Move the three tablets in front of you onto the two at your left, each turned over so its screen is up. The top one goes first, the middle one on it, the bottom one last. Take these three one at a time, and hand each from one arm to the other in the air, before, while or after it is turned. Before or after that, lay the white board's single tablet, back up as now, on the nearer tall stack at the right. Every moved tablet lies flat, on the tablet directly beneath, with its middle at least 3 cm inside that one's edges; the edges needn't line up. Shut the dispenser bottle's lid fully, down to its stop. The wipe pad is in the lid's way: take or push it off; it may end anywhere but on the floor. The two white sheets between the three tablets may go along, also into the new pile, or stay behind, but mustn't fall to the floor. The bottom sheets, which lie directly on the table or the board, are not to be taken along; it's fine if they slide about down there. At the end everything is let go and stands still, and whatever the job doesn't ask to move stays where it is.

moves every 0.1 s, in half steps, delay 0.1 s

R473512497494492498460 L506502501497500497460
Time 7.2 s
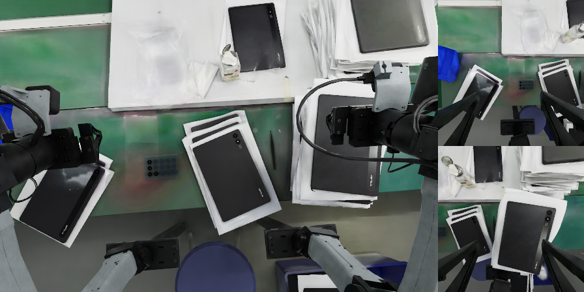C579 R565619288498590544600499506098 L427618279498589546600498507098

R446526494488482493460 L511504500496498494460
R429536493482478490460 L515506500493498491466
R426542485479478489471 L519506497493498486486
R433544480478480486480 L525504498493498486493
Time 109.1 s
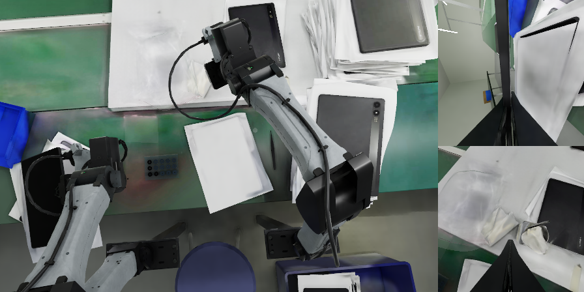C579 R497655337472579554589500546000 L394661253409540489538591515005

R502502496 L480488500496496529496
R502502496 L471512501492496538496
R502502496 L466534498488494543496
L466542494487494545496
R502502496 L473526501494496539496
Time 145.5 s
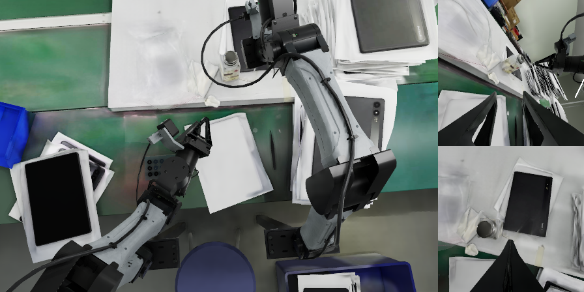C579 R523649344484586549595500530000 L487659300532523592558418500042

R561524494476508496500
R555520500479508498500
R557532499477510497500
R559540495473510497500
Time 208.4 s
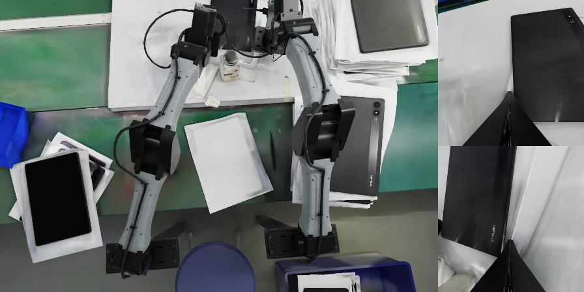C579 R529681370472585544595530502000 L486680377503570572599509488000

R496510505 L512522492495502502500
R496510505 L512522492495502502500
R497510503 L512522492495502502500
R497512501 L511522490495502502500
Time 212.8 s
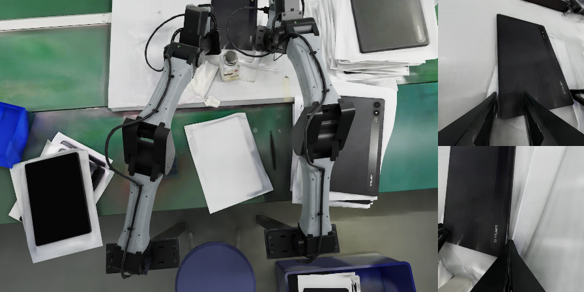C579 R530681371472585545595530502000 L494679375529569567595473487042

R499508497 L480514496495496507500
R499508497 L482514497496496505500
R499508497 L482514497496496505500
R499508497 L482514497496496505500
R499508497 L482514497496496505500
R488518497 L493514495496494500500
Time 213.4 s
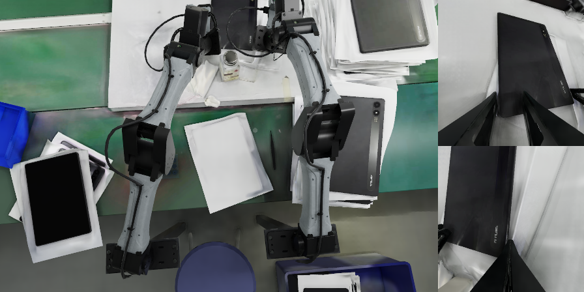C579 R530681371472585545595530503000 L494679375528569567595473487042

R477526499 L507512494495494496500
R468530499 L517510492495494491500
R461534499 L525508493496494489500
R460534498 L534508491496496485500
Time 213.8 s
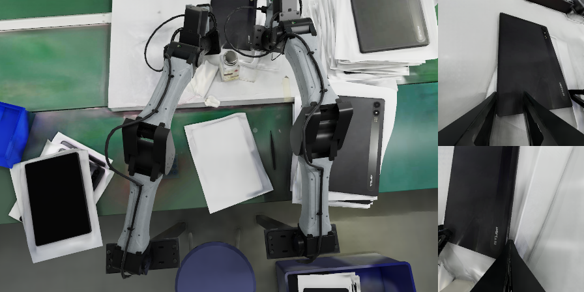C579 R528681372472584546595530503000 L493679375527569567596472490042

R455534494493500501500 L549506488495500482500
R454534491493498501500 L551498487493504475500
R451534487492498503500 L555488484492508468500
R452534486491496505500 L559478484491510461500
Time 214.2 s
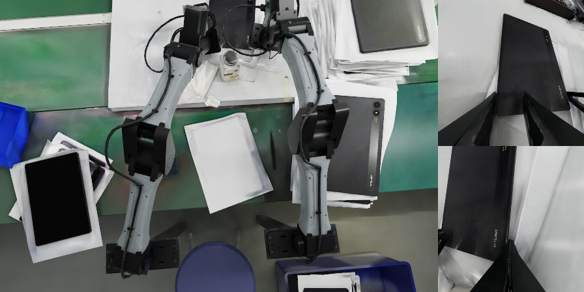C579 R528681374474584548596528501000 L492679376526568568595468496042

R453534484491494505500 L564470484489514456500
R453534482491494505500 L568460484489516454500
R453534482491494505500 L572452485492518453500
R453534482491494505500 L575446487495520452500
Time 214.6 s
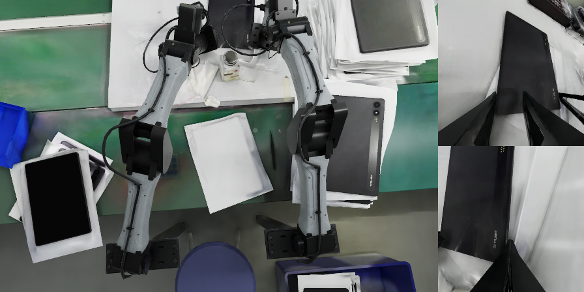C579 R528681374475584548596528500000 L492678376532568565590457501042

R454534480491494505500 L576440490499522452500
R454534480491494505500 L578432490502524451500
R454534480491494505500 L580426491504524450500
R454534480491492507500 L584418493507524449500
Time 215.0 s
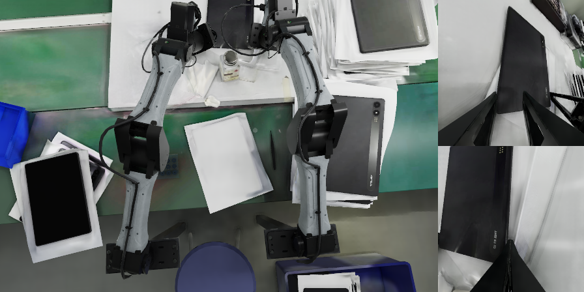C579 R528681374475584548596528500000 L491678375541567562583445505042

R454534480491492507500 L585412495510524448500
R454534480491492507500 L589408497510526446505
R454534480491492507500 L590402498514528443505
R454534480491492507500 L592396498516530442505
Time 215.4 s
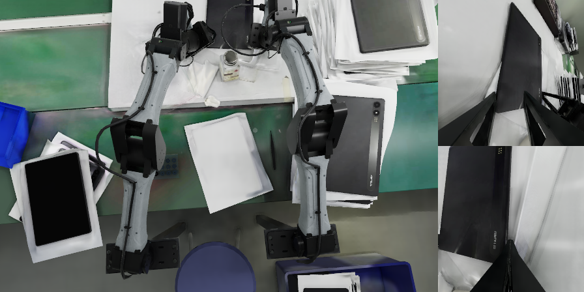C579 R528681374475584548596528500000 L491677375549564559574434511046

R454534480491492507500 L592394498516530442500
R454534480491492507500 L594396499521530450500
R454534480491492507500 L595392497524532449500
R454534480491492507500 L597386498527532448500
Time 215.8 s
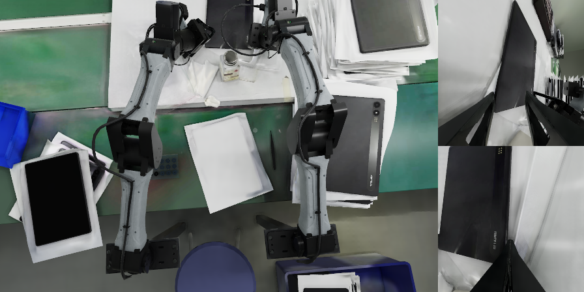C579 R528681374475584548596528500000 L490676375558559556563424516050

R454534480491492507500 L597386496528532455500
R455534478491492507500 L600388495531532463500
R455534478489492506500 L599388493535532469500
R455534478489492506500 L599388493536532472500
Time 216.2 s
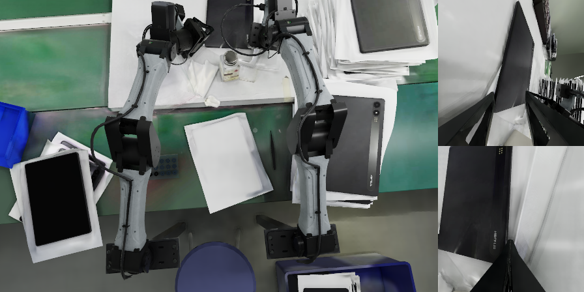C579 R528681374476584549596528500000 L490676376562555556555419519050

R455534478489492506500 L600390491537534475500
R454534476489492506500 L601390489534534476500
R454534476489492506500 L601390489534534476500
R454534476489492506500 L599390488534534476500
R454534476489492506500 L601390489534534476500
R454534476489492506500 L601390489534534476500
R454534476489492506500 L599390488534534476500
R454534476489492506500 L599388488534534476500
R454534476489492506500 L601388489534534476500
R500500500500500500500 L500500500500500500500
hold
L507496499
L507496499
R507490499 L509496500
R519480502 L507496499
R528468501 L512494498
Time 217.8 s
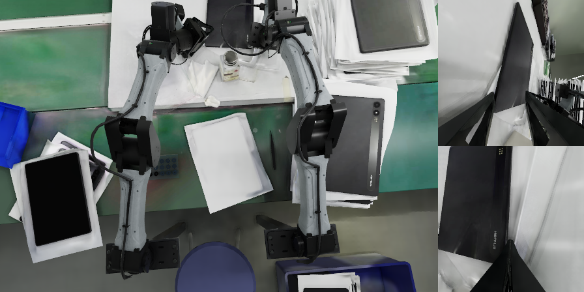C579 R528681375476584549596528500000 L490676376562554556554418519050

R539458501 L516494498
R550460504504500495540 L521492496
R558472508507502490540 L527492494
R574494506503506482532 L531490494
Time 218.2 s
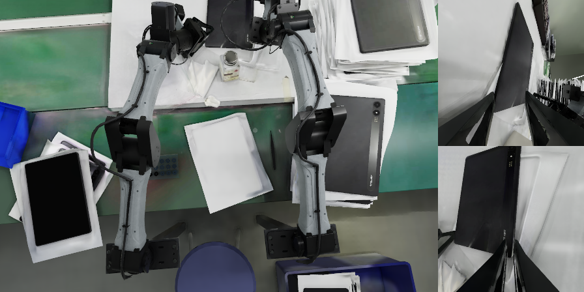C579 R527675375473583549596529504026 L490676376562554556554418519050

R587488511505508478507 L538488493
R597472518512510477500 L543488490
R604466521513512475500 L549486488
R609466521514512473500 L553484488
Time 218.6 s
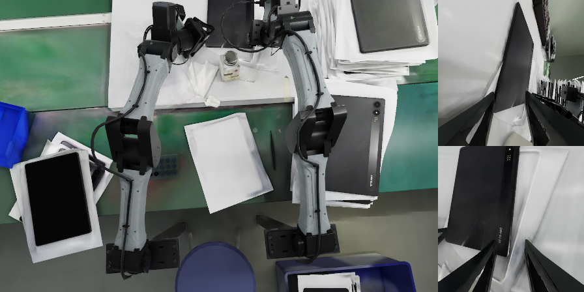C579 R530679374477585547597523507045 L491676376562554557554418520050

R609448525518512473500 L553484488
R596454524518512479500 L553482488
R584460521516512483500 L549480488
R575460519516512487500 L544480489
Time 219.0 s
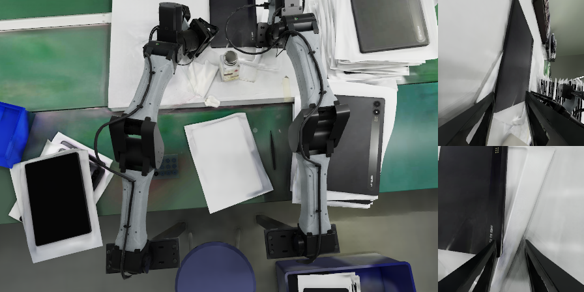C579 R535680375482585549598517508045 L494676376562555557554418520050

R566466513514512488500 L546480489503506499500
R558474508510512487500 L544480489503506497500
R556482507507512488500 L544478489505506498500
R554488506507512488500 L542480488505508498500
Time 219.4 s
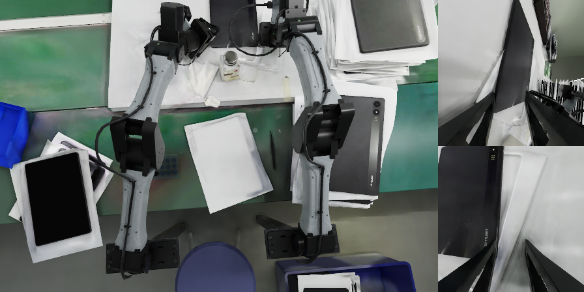C579 R537680377482583553598516508045 L494676376560555557554419521050

R554496502505512489500 L542480488505508498500
R553496499503512488500 L542480488503508497500
R552502496501512487500 L542480488503508497500
R551508494498512488500 L542480488503508497500
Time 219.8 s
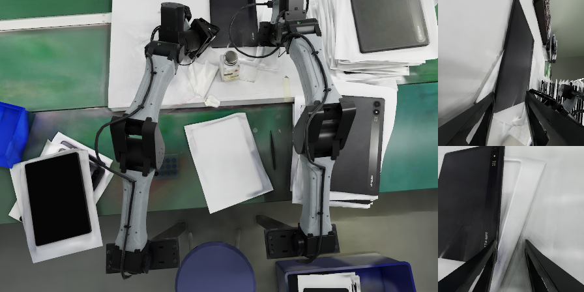C579 R537680378482581555598516508045 L495676376560555557554419521050

R552512492497512488500 L542480488503508497500
R550518489495512487500 L542480488503508497500
R549524487494512489500 L542480488505508498500
R550528485492512488500 L542478488505508498500
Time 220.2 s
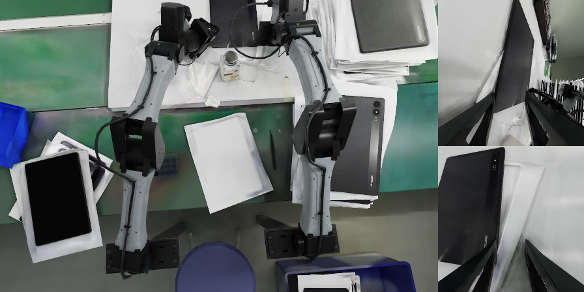C579 R537680379482580558598516509045 L495676376560555557554419521050

R549526482490512487500 L542480488503508497500
R550528480488512488500 L542480488503508497500
R550526480488512488500 L542478488503508497500
R550526480488512488500 L542480488503508497500
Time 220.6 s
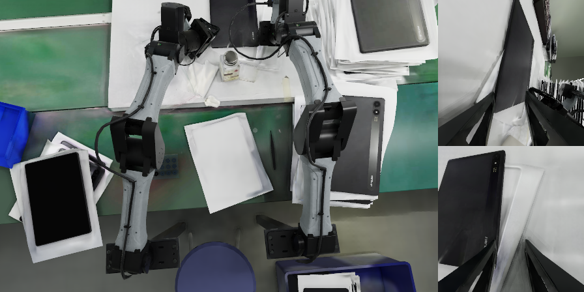C579 R537680380482579559598516509045 L495676376560555557554419521050

R550526480488512488500 L542478488503508497500
R550526480488512488500 L542480488503508497500
R550526480488512488500 L542480488503508497500
R548526479488512488500 L542480488503508497500
R552512477488512488500 L534468486519516497500
R554498476488512488500 L524458484532526496500
R558484473488512488500 L519446482539530500500
R559466473490512489500 L514430487542530503500
R561462470488514488500 L510422491537522516500
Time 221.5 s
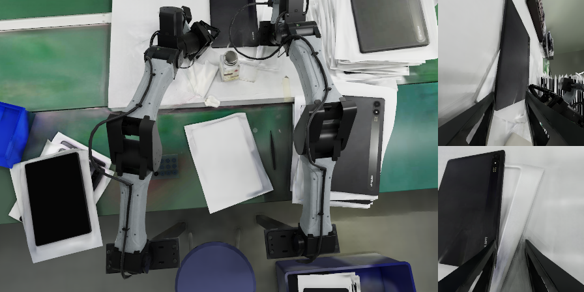C579 R537680380482579558598516509045 L495676374563551558556418511050

R562460468490514489500 L505414498534514528500
R556456467491514490500 L498416504532510538500
R551456468493514491500 L490418509535506546500
R547460472494514493500 L483420514536504548493
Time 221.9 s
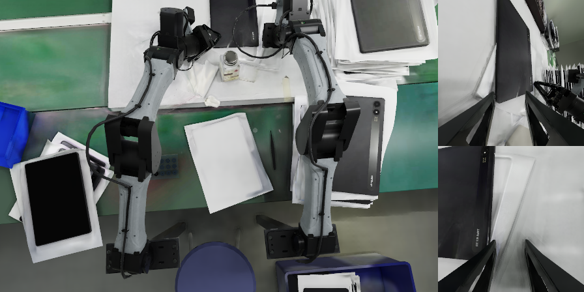C579 R541680376486583553599514505045 L495676371561556556566425503050

R544464480496514494500 L477422518539502552493
R539472486500512496500 L473422523539502552493
R538480488500512496500 L472422525538502553500
R538486488500512496500 L473422527537502551500
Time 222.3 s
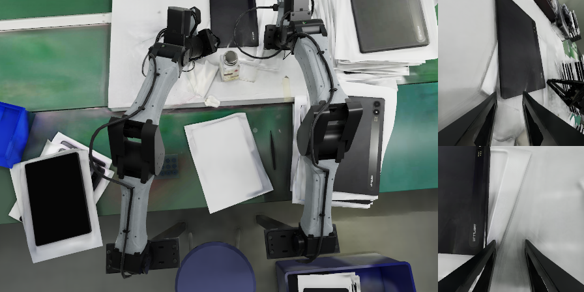C579 R542681374487584552599513504045 L494678370549566556582443496041

R537492490500512496500 L474424530535502550500
R537498490500512496500 L481426533535502541500
R537502490498512495500 L487428536533502534500
R537504490498512495500 L492440534529502523500
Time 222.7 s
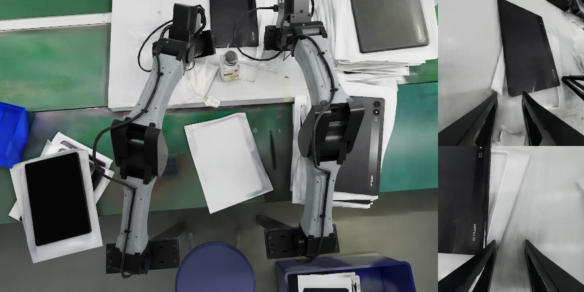C579 R542680374487583554599513504045 L491676369533573559593465491040

R537510490495512496500 L493448532525502517500
R536516487495512496500 L496454533524502515500
R536516487495512496500 L499454532524502510500
R534516486493512495500 L502452531523502508500
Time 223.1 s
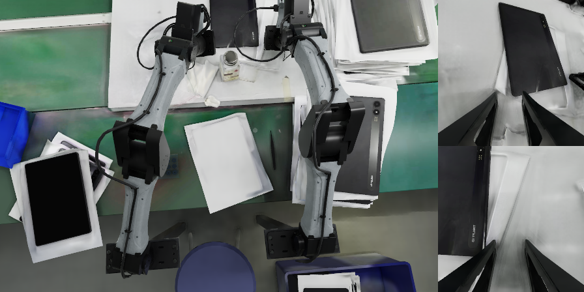C579 R542681375488583555599512504045 L490676369528575560595472490040

R535516485493512497500 L504446532523502503500
R535516485491510496500 L503444534523500501500
R535516485491510496500 L503442534524500500500
R533516484491510496500 L503444534524500500500
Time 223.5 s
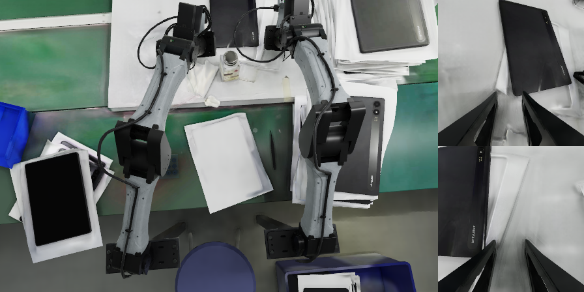C579 R542681375488582556599512504045 L489677369527576559596474490040

R533516484491510496500 L505444533524500500500
R534516482491510496500 L504444532524502500500
R533516484491510496500 L505442533524502500500
R536516483491510496500 L505444533524502500500
R533516484491510496500 L505444533524500500500
R533516484491510496500 L505442533525500498500
R534516482491510496500 L505444533525500498500
R533516484491510496500 L505444533525502498500
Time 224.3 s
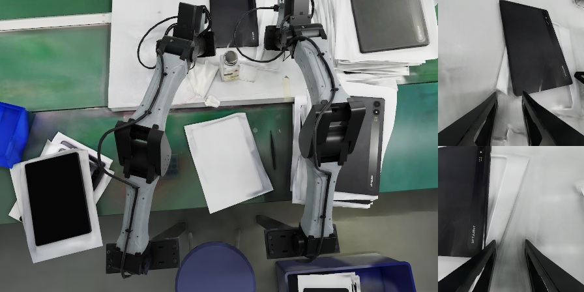C579 R542681375488582556599512504045 L489677369526576559596475490040

R534516482491510496500 L505442533525502498500
R533516484491510496500 L505438535525502498500
R534516482491510496500 L505438535525500498500
R533516484491510496500 L506436535525500498500
R533516484491510496500 L506438535525500498500
R533516484491510496500 L505436535525500498500
R533516484491510496500 L505438535525502498500
R534516482491510496500 L505438535525500498500
R534516482491510496500 L505438535525500498500
R533516484491510496500 L506438535525500498500
R533516484491510496500 L505438535525500498500
R533516484491510496500 L505438535525500498500
R525514482491512496500 L505438535525500498500
R517514481491512496500 L505438535525500498500
R507514479491514496500 L506438535525502498500
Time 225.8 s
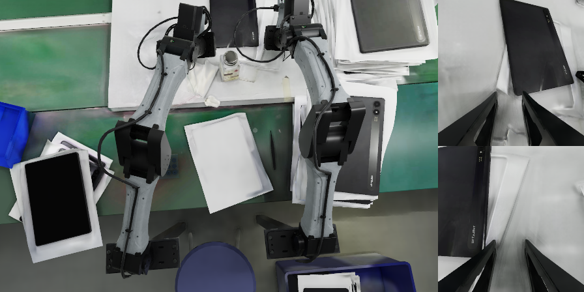C579 R542681375488582556599512504045 L489677369526576559596475490040

R502512479491514496500 L505440533525502498500
R496512479491514496500 L505446528521502496500
R489510476491514496500 L504460521516500498500
R481510474490512498500 L503462519514500497500
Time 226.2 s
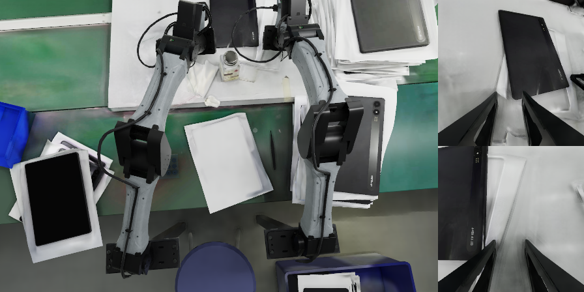C579 R542681375492582556600510500045 L490675371527574562596475489040

R474508474489510500500 L503462519514500497500
R469508471488508502500 L503462519514500497500
R470506474488506502500 L503462519514500497500
R474504475490506502500 L503462519514500497500
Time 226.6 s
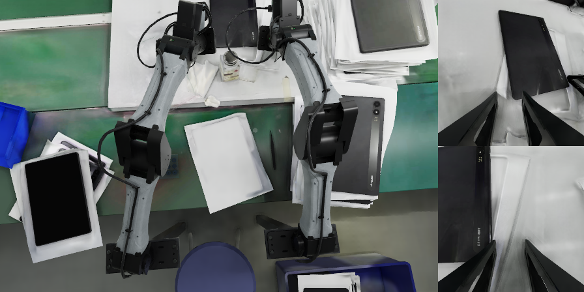C579 R539681375495582557600508497045 L490675371527574562596475489040

R473504477492504503500 L504464517513500499500
R472504479492502503500 L503468514512500498500
R466504477492500503500 L500474509509500500500
R463504475491500505500 L502480505
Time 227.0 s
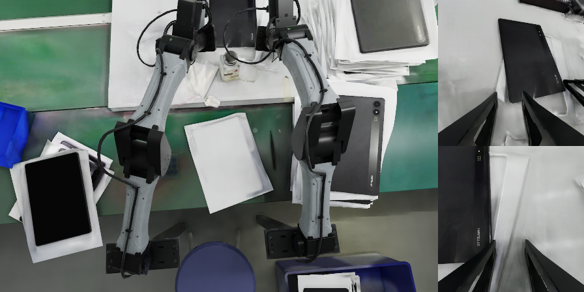C579 R538681374498583556600506494045 L490672373527571565596475488040

R465504476491500505500 L501484503
R466502479491498507500 L502486501
R466502479491498507500 L502486501
R468502479491498507500 L500486500
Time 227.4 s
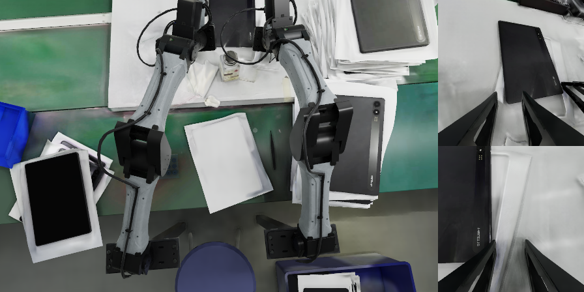C579 R536681374499583556600506494045 L490672373527570566596475488040

R472502484493498506500 L500486500
R478502486493498506500 L500486500
R481502488495498507500 L501488498
R481502488495498507500 L500486500
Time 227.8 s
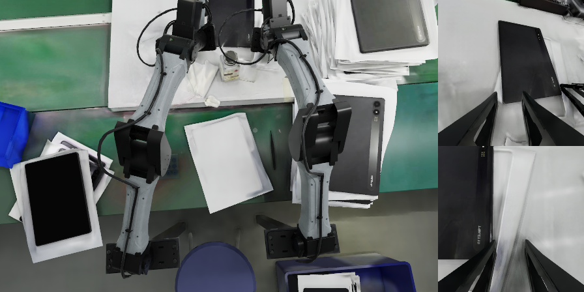C579 R535681373498584555600506494045 L490672374527570566596475487040

R481502489496498505500 L500486500
R481502489496498505500 L501488498
R481502489495498507500 L501488498
R481502488495498507500 L501488498
R481502489496498505500 L501488498
R481502489496498505500 L501488498
R481502488495498507500 L501488498
R481502488495498507500 L501488498
R481502489496498505500 L501488498
R481502488496498505500 L501488498
R481502488495498507500 L501488498
R481502489495498507500 L501488498
R481502488495498507500 L501488498
R481502488496498505500 L501490498
R481502488496498505500 L501490498
R481502488495498507500 L498492499
R481502489495498507500 L498494499
R481502488495498507500
R481502489496498505500
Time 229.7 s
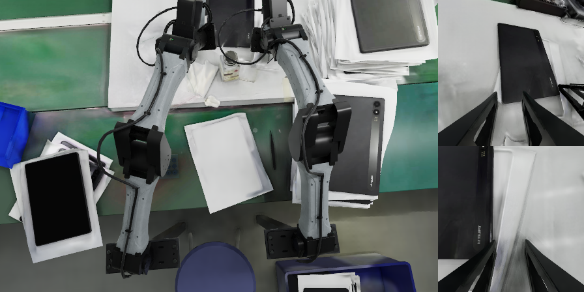C579 R535681373498584555600506494045 L490671374527570567596475487040

R481502489496498505500
R481502489496498505500 L500510500
R481502489495498507500 L504522502499500497500
R483502488495498507500 L505532504
R483502488496498505500 L508536508498498495500
R481502489496498505500 L508542506
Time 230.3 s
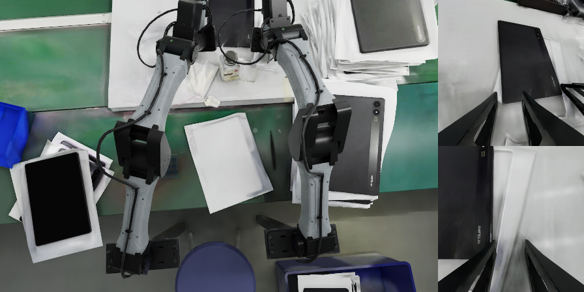C579 R535681373498584555600506494045 L490672374527569567596475487040

R483502488496498505500 L507550503
R483502488496498505500 L506560501
R483502488496498505500 L504560500494500498500
R483502488496498505500 L504548502
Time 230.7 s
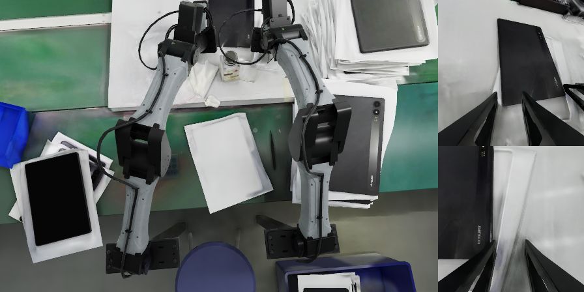C579 R535681373498584555600506494045 L490675374527569567596475487040

R483502488496498505500 L504546502
R483502488496498505500 L504550502
R483502488496498505500 L503548499494498498500
R483502488496500505500 L503546499494498498500
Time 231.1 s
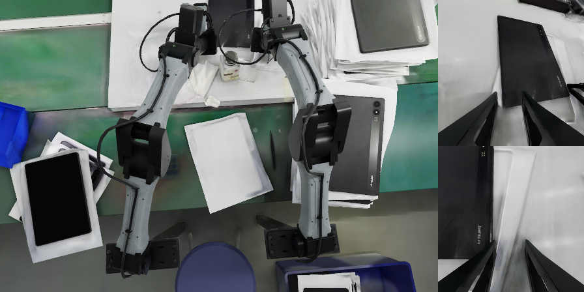C579 R535681373498584555600506494045 L491677374527568568596475487040

R483502488496500505500 L503552499494498498500
R483502488496498505500 L503548499493500497500
R483502488496498505500 L503542499494500498500
R483502488496498505500 L503540499494500498500
